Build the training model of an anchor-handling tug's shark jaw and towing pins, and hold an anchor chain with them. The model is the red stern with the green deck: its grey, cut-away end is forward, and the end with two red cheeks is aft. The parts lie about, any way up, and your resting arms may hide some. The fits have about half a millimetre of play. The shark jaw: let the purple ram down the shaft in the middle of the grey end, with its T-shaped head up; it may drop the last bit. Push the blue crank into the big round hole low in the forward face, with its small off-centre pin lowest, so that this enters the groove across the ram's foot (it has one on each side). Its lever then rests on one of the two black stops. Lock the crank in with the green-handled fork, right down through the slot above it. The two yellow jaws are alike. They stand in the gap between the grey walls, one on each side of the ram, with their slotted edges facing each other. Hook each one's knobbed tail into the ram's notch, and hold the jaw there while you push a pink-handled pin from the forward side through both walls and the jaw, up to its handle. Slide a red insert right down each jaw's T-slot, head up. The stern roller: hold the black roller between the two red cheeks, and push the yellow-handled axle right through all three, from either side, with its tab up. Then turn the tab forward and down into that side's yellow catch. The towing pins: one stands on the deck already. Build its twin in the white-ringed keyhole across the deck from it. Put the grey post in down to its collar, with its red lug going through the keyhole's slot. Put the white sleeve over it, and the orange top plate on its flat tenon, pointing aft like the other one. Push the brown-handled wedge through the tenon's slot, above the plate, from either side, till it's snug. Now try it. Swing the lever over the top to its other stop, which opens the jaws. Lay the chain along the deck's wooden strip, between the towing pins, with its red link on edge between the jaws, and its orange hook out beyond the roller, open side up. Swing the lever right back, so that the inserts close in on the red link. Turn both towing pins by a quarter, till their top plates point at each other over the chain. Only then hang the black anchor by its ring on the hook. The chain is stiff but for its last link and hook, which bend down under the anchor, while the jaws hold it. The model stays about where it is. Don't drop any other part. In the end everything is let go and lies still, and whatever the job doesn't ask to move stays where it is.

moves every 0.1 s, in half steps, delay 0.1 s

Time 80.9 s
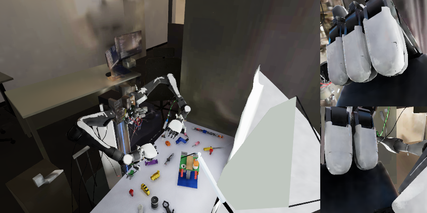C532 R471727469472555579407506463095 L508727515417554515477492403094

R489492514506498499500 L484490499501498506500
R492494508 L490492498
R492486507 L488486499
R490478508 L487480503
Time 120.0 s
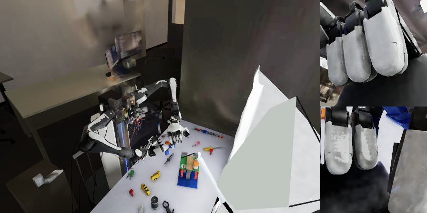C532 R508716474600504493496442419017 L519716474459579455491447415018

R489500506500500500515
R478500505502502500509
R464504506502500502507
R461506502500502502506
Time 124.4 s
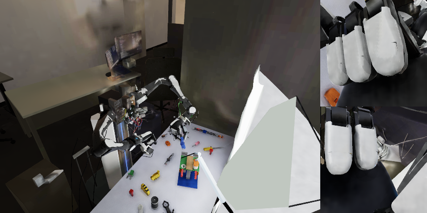C532 R483748503523597508458517411088 L538726502528572436404519480018

R505520532525512524500 L520536519497518467490
R510520529525512524500 L521540517497518469490
R512520527525512524500 L519542516497518469490
R515518524523512524500 L517544516497516469490
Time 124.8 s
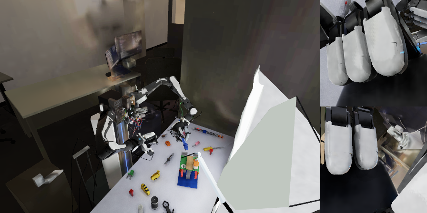C532 R483753509506597524446524419088 L541732506534562429409540492018

R518518522523512524500 L515544518497516469490
R518516520524516522500 L513544517497516469490
R517514518522520521500 L513546515495516466490
R513512517520524523500 L512544511493516466490
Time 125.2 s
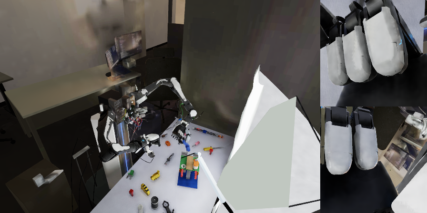C532 R485756513493591540434526430088 L543739508537549421420560500018

R509510516518526520500 L510544510495514468490
R511504517518526518500 L507542508494514470490
R515498518518526518500 L501540506493516468490
R513496515518526520500 L502536502493514468490
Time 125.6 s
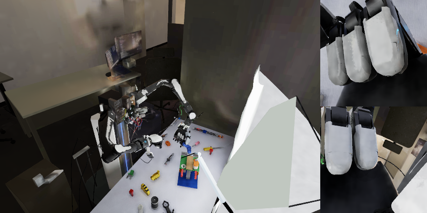C532 R487757515489584554418523447088 L545746510536535414436577505018

R511492517520526521500 L502534500493514468490
R513490515520526521500 L499526496495516468490
R514490511518526518500 L497522493494514470490
R516488512518528518500 L496512491495514476490
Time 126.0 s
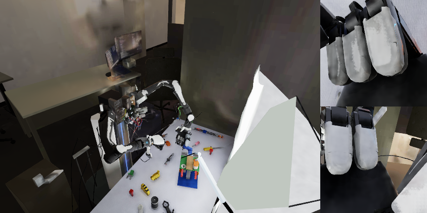C532 R489757516488576564408515465088 L545751510534524409454588507018

R514486511518528518500 L498508489496508481490
R514486511518526518500 L497504487498506489490
R514484509520526521500 L497500487
R517484508520528521500 L495500487
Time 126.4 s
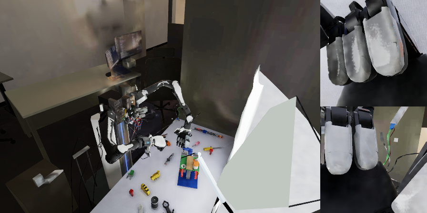C532 R492755517493565576401503488088 L545753508529517406467594507018

R517484508518528518500 L494502489
R517486508518526518500 L496502491
R517486508518526518500 L497500495
R520486504518528518500
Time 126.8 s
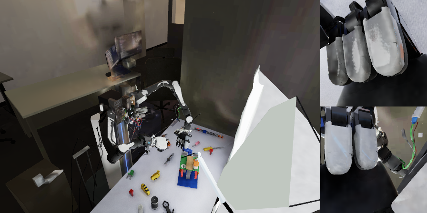C532 R495754518500554584401489507088 L544753506529517406466594507018

R520488500517528518500
R520490500517526518500
R520488502518528518500
R520488502518528518500
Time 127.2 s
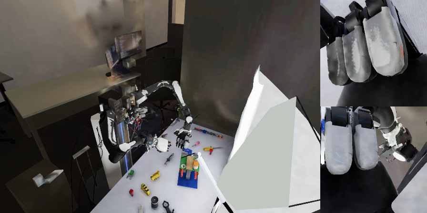C532 R497752518510544589407473524088 L544753506529517406466594507018

R522490501517528518500
R522492501516528520500
R520492502518528520500
R520492502518526518500
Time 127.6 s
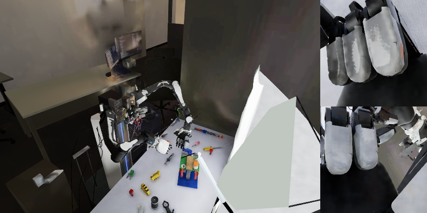C532 R500750518523535591419456538088 L544753505529517406466594507018

R520492500517526518500
R523494499517528518500
R522494501517528518500
R520496500517528518500
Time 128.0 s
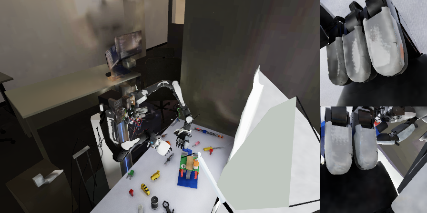C532 R503750518534529589432442545088 L544753505529517406466594507018

R520496502518528518500
R520496502518526520500
R522496501516526520500
R524494501517528518500
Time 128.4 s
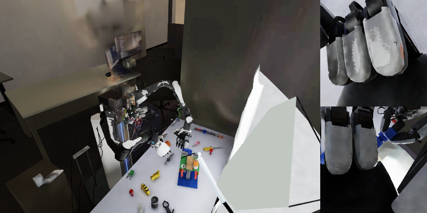C532 R506749518549524584454425548088 L544753505529517406466594507018

R522496503517528518500
R520496504517528518500
R520496502517528518500
R520496502517526518500
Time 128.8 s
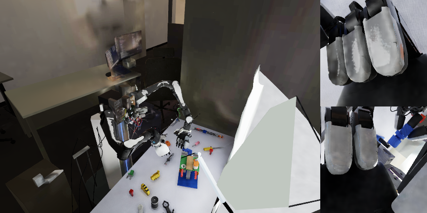C532 R509749518561522576473416546088 L544753505529517406466594507018

R518496502515524518500
R514496503508514508500
R510496502
R504498501
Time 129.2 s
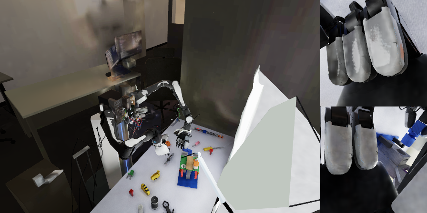C532 R511749518570523568489409541088 L544753505529517406466594507018

R504498501
R504498501
R504498501
R504498501
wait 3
R502498500503504505500
R504498501507508508500
R504498499505506505500
hold
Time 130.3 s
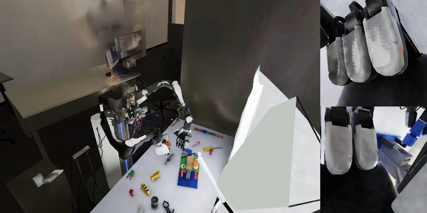C532 R512748519571523566492408539088 L544753505529517406466594507018

hold
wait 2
L505502497498498500490
L507502495494496499490
L506504491494496499490
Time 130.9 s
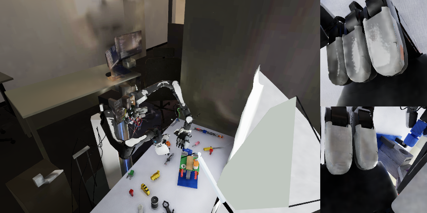C532 R513748519572523566493408539088 L544752505529516406467594505018

L504506491496498501490
L498502489
L496502489
L494500490
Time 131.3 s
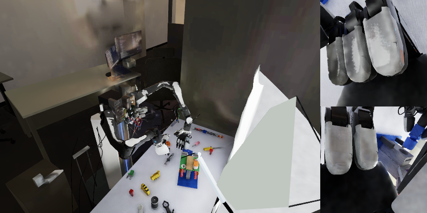C532 R513748519572523566494408539088 L544753503530513406467594502018

L494500490
L494500490
L494500490
L495500495
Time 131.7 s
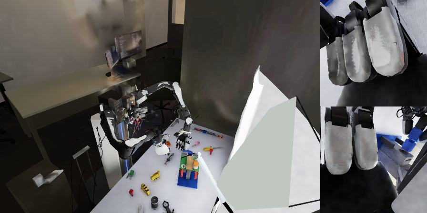C532 R513748519572523566494408539088 L544753501531513406467594502018

hold
hold
hold
L500500498
L501500494
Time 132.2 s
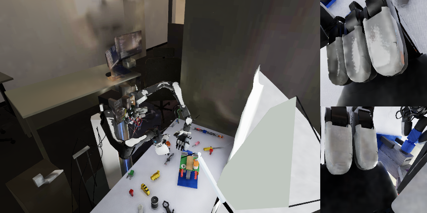C532 R513748519572523566494408539088 L544753501531513406467594502018

L502500492
L500500492
L500500492
L500500492
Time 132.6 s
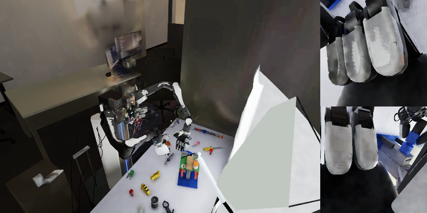C532 R513748519572523566494408539088 L543753500530513406467594502018

L500500492
L497500493
L497500493498502500490
L497500493
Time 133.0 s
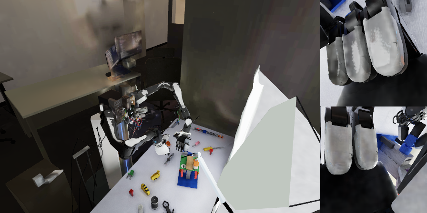C532 R513748519572523566494408539088 L543753498530513406466594502018

L499500494
hold
hold
hold
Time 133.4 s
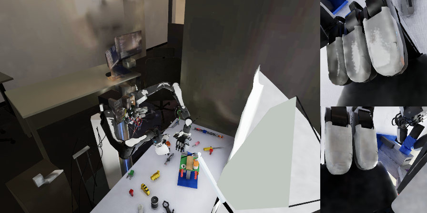C532 R513748519572523566494408539088 L543753497530512405467594502018

hold
L499500494
L499500485
L496500481
L495500478
L496500481
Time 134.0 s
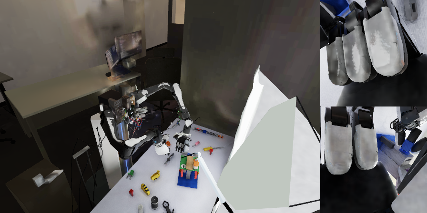C532 R513748519572523566494408539088 L542753495530513405466594502018

L496500483
L497500487
L497500487
L497500487
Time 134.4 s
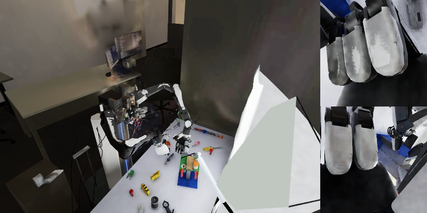C532 R513748519572523566494408539088 L542753492530513405466594502018

L497500487
L496500489
L498500491
L497500493
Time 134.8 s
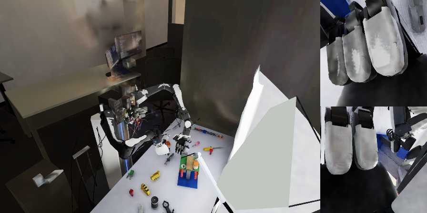C532 R513748519572523566494408539088 L541753491530513405466594502018

L497500493
L497500493
L497500493
L497500493
L497500493
L497500493
L497500493
L497500493
L497500495
L497500493
L499500494
L499500496
L499500494
L499500494
L499500496
L499500496
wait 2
R500502500 L500500502
L501500506
L501500506502498500522
